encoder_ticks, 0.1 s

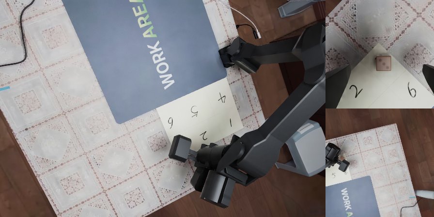R joints 36 91 68 -50 -2 -7, 276 206 109, 22 21 -95, 68 -74 -1, 86. Camera 420 -87 747, -19 19 -96, -88 39 25
2454,3082,2821,1484,2022,1973,86

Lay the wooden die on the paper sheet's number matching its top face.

done
